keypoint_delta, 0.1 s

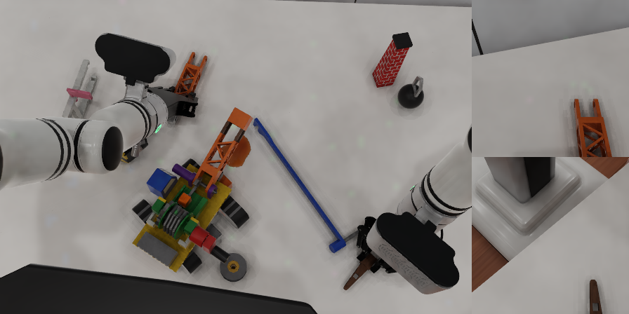R 199 740 139, -19 96 -19, -73 -1 69, 17. L -92 738 410, 21 77 61, 94 0 -33, 27. Camera 756, 0 93 38, 100 0 0

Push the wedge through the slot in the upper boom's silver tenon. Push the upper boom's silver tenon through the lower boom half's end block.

R500500500492500507508500493 L500500500489500504509500497
